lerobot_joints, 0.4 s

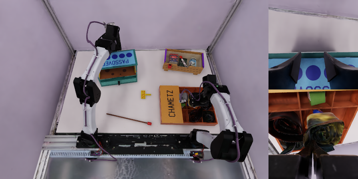R joints -7 66 52 -66 -9 -95, 211 -335 126, 20 14 -97, 98 -1 20, 2. L joints -17 123 129 -46 -20 -16, 551 190 252, 78 12 -61, 15 -99 1, 53. Camera -159 29 954, 49 3 -87, 1 -100 -2
{"right_j1.pos": -6.8, "right_j2.pos": 65.5, "right_j3.pos": 52.5, "right_j4.pos": -66.3, "right_j5.pos": -9.3, "right_j6.pos": -95.3, "right_grip.pos": 3, "left_j1.pos": -16.9, "left_j2.pos": 122.7, "left_j3.pos": 128.6, "left_j4.pos": -46.1, "left_j5.pos": -19.6, "left_j6.pos": -16.2, "left_grip.pos": 59}

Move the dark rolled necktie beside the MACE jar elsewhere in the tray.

{"right_j1.pos": -6.8, "right_j2.pos": 65.7, "right_j3.pos": 53.0, "right_j4.pos": -68.0, "right_j5.pos": -8.8, "right_j6.pos": -94.9, "right_grip.pos": 0, "left_j1.pos": -16.9, "left_j2.pos": 122.7, "left_j3.pos": 128.6, "left_j4.pos": -46.1, "left_j5.pos": -19.6, "left_j6.pos": -16.2, "left_grip.pos": 60}
